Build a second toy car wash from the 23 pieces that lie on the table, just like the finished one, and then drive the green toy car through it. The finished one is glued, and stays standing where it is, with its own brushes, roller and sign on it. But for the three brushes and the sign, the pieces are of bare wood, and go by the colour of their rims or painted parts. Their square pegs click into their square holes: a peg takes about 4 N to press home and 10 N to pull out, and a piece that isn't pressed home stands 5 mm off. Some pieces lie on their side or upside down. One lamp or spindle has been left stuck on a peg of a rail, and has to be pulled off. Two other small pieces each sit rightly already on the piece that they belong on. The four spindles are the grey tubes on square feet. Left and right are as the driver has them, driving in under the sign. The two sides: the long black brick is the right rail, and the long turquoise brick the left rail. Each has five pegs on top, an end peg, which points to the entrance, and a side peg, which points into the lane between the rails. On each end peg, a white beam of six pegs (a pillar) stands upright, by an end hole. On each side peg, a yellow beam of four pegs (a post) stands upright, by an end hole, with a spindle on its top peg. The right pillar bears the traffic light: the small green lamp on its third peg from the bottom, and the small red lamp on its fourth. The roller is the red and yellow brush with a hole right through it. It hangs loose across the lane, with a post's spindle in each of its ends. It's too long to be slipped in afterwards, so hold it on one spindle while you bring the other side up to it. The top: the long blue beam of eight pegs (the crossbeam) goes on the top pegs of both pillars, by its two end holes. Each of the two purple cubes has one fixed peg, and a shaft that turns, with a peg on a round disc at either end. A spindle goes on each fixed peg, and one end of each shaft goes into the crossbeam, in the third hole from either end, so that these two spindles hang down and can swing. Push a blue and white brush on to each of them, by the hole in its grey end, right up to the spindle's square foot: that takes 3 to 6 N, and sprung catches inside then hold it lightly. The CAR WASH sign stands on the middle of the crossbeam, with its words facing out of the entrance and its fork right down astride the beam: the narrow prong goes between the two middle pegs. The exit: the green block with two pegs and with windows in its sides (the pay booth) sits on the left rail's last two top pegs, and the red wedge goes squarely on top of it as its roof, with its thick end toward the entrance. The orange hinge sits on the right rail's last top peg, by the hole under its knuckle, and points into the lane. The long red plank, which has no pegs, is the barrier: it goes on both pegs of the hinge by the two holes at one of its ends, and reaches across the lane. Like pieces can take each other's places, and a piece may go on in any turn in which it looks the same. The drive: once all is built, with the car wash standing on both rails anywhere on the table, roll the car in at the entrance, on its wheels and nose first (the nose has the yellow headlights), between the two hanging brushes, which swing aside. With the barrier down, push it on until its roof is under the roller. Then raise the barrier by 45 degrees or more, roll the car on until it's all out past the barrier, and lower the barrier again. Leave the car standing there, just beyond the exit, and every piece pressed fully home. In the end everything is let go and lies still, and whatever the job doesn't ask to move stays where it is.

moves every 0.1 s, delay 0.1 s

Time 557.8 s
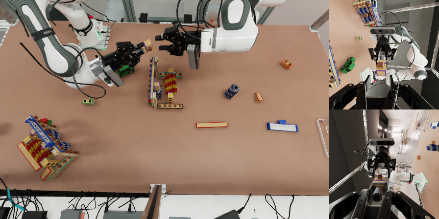C571 R478635367591480535523597494032e372573423 L490632369404524517476403506053e614565448

R499501503 L499500497
R499502503
R499502502 L502499501
L503499502
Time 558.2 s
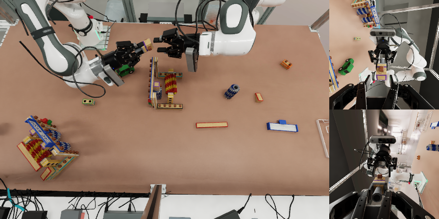C571 R478635367592480535523597494032e372573424 L489632367404523517478403505053e613565445

L503499502
L503499502
L503499502
L503499503
L503499503
L502500503
L502501503
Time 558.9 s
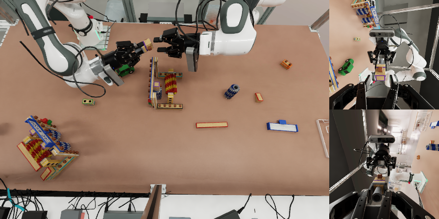C571 R478635367592481535523597495032e372573424 L489632367404523516478403506053e613565446

L502502503
L502503502
L502502501
hold
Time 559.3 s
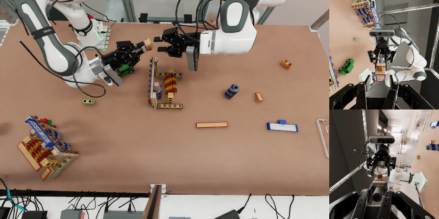C571 R478635367592481535523597495032e372573424 L490632368404524516477403506053e613565446

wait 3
L492501501501499500500
L485502503
L484503502500498500500
L482503502
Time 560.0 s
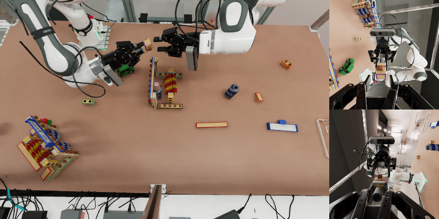C571 R478635367592481535523597495032e372573424 L488633369404524515477403506053e613565447

L482503501
L482503499
L484503498
L484503496
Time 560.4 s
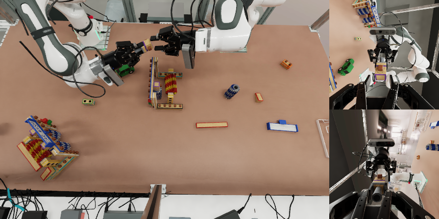C571 R478635367592481535523597495032e372572424 L486633370404525514476403506053e613565447

L483503495
L483503494
L482502494
L481502493
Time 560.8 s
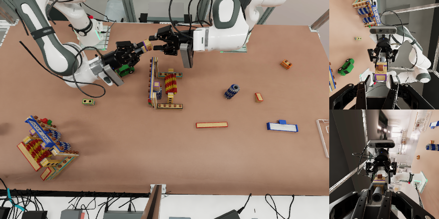C571 R478635367592481535523597495032e372572424 L484634371404526514475403506053e612565447

L483501493
L485501493
L487501492
L488500492
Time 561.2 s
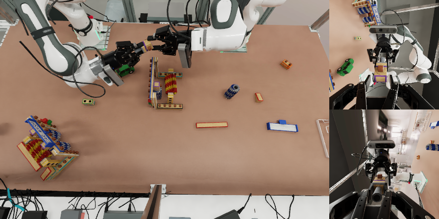C571 R478635367592481535523597495032e372572424 L483634371404526514475403505053e612565445

L488500492
L489501493
L492502495
L496502497
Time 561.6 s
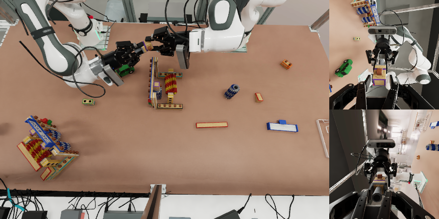C571 R478635367592481535523597495032e372572424 L480634370404524515476403505053e611566443

hold
hold
L502498501
L503498502
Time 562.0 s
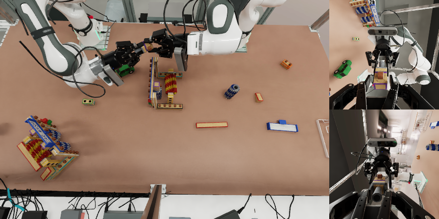C571 R478635367592481535523597495032e372572424 L479635369404523515477403505053e611567441

L503498502
L503498502
L503498502
L503498502
L502499502
L502500503
L502501503
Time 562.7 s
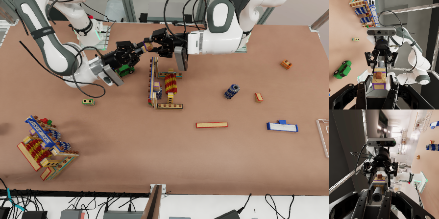C571 R478635367592481535523597495032e372572424 L479634369404523515477403506053e611567441

L502502502
L502502502
L502502501
L501501501
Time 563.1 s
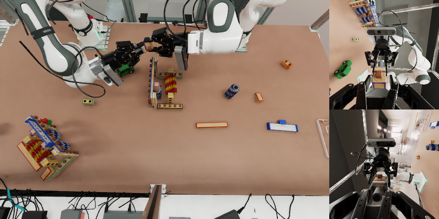C571 R478635367592481535523597495032e372572424 L480634369404524515477403506053e611566442

hold
hold
hold
L500499500501500500460
